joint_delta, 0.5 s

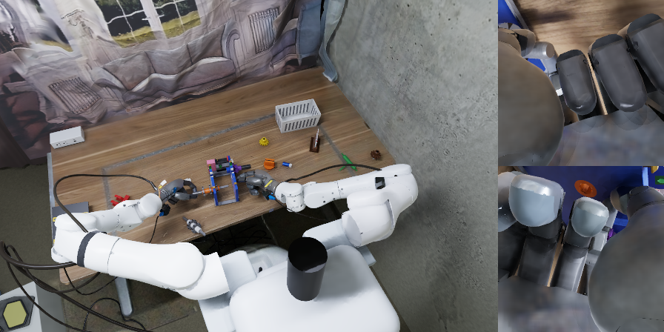R joints -17 -64 -87 -126 74 4 -46, 469 -20 100, 31 93 -20, -51 34 79, 0, tips -40 -162 224, -40 -166 224, -8 -128 156, 13 -124 144, 20 -139 139. L joints -43 59 151 -101 -40 -13 14, 480 150 64, -28 -62 -73, 91 7 -41, 11, tips -48 161 221, -48 180 222, -16 144 139, 0 148 130, 17 150 127. Camera -195 170 1238, 52 -19 -83, -34 -94 0

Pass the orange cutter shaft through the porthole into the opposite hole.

R500500500500500500501500i500500500m500500500 L501492497491494510509489t500500500i500500500
